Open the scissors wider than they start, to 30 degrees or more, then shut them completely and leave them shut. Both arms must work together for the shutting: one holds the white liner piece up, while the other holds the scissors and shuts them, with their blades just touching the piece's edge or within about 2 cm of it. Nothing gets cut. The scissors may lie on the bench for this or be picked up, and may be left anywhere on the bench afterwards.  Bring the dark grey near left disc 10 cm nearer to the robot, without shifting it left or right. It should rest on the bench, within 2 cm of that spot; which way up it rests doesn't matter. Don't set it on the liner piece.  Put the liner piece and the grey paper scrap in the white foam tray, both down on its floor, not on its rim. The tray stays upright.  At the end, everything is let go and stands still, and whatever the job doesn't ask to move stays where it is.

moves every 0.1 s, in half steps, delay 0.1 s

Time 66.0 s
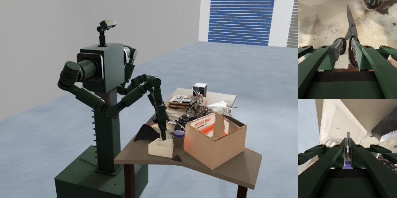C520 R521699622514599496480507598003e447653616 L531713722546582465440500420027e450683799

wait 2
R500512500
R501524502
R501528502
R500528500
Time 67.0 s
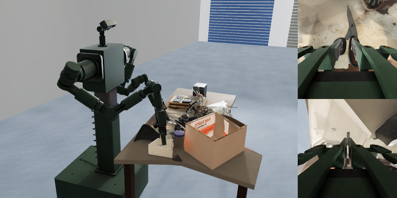C520 R521709623514599496480507598003e444657617 L531713722546582465440500420027e450683799

R499524498
R499514498501500502515
R500502500501500502515
R500498500500500500513
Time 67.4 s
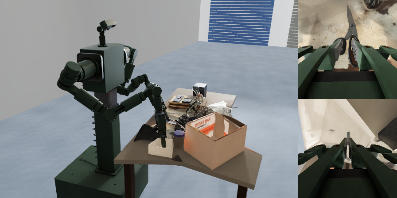C520 R521712623513599496480506598014e443658617 L531713722546582465440500420027e450683799

hold
hold
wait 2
R498480501
R498458501
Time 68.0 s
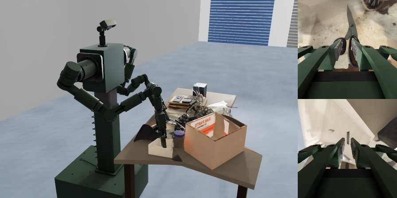C520 R521711623513599496480507598017e444657617 L531713722546582465440500420027e450683799

R499438503
R498426505e522476509
R499442504e519482512
R501460504
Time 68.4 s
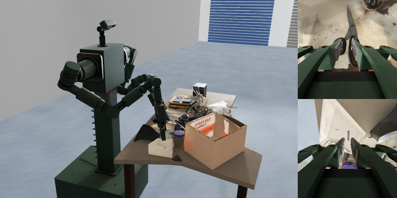C520 R520697623513599496480506598017e447653618 L531713722546582465440500420027e450683799

R501480502
R500494500
R500500500
hold
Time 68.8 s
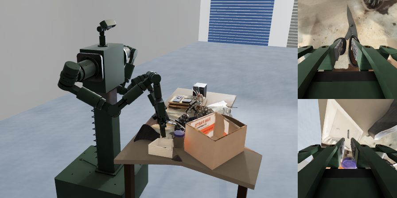C520 R520694623513599496480507598017e449651618 L531713722546582465440500420027e450683799

hold
L500500500500500500514
hold
hold
L500500500500500500493
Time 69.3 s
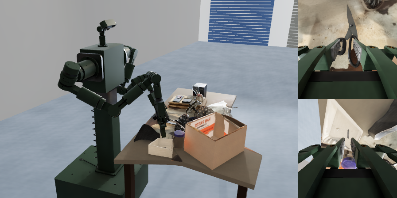C520 R520694623513599496480507598017e449651618 L531713722546582465440500420039e450683799

L500500500500500500490
L500500500500500500493
hold
hold
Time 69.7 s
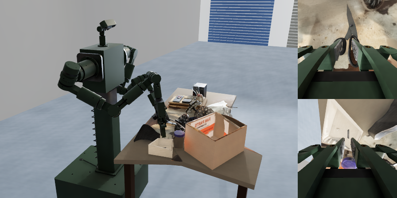C520 R520694623513599496480507598017e449651618 L531713722546582465440500420028e451683798

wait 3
L501480502
L501458502
L522446513
L541442530501502502500
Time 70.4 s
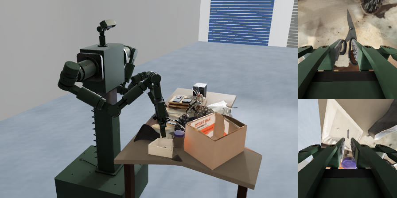C520 R520694623513599496480507598017e449651618 L533706724545582466440500420028e454682795

L552442543503504501500
L560444548503504501500
L562446548501502502505e588482491
L562446548501502502505e594480500
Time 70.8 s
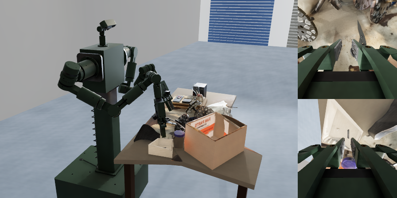C520 R520694623513599496480507598017e449651618 L543696733543584466438500422028e465678790

L565446551503502501505
L563444549503502501500
L558448547501502502500
L556452543501502502500
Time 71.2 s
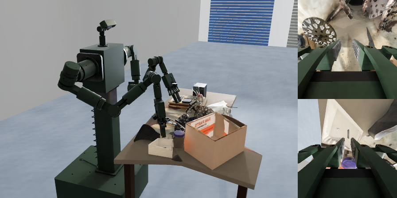C520 R520694623513599496480507598017e449651618 L556685745540585467437500423032e483673789

L541464532e558472508
L529474521e542480510
L515488512
L503496503
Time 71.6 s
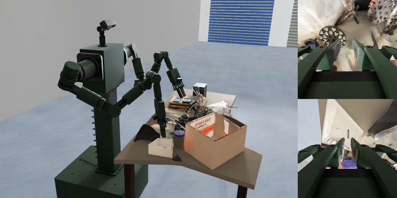C520 R520694623513599496480507598017e449651618 L564678751539586467436500423032e494667790

hold
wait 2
L517516511503502501500e505504513
L551554541e508516544
L574576569e507526566
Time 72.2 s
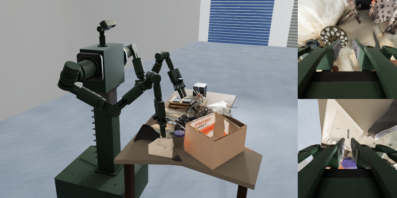C520 R520694623513599496480506598017e449651618 L570683755539586467435500424032e495668793

L557562562e504518552
L523526528e503506520
L504504505
hold
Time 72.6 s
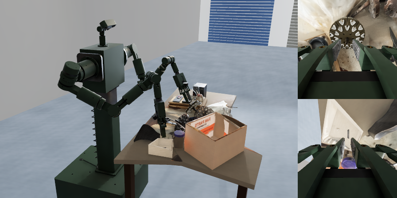C520 R520694623513599496480506598017e449651618 L577691762539586467435500424032e495671801

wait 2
L505510496500502500500
L510520492
L508520493
L508520493501502502500
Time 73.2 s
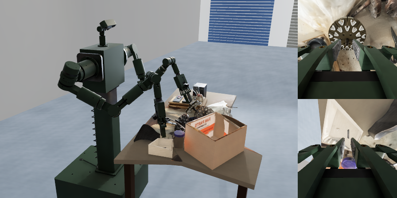C520 R520694623513599496480506598017e449651618 L579694761538586467435500424032e495672801

L510524492
L508520493
L506518493500502500500
L506518493
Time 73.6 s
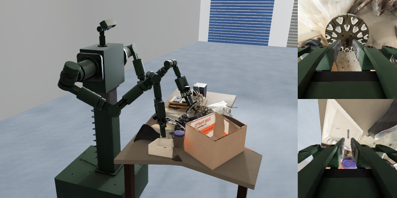C520 R520694623513599496480506598017e449651618 L581698759538586467434500425032e495672802

L503510497500500500468
L500502500500500500468
L500500500500500500480
L500500500500500500488
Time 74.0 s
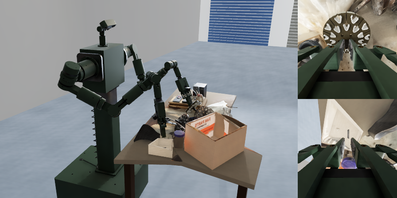C520 R520694623513599496480506598017e449651618 L581699759537586466434500425013e494673802

L500500500500500500488
L500500500500500500488
L492488503
L484474508
L474468512
L463470516
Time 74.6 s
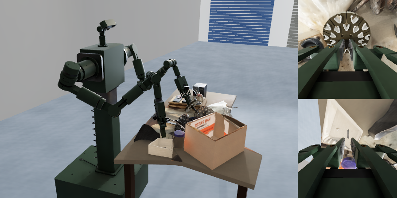C520 R520694623513599496480506598017e449651618 L577695761537587467434500425013e494673802

L469476514
L478482510
L489490504
hold
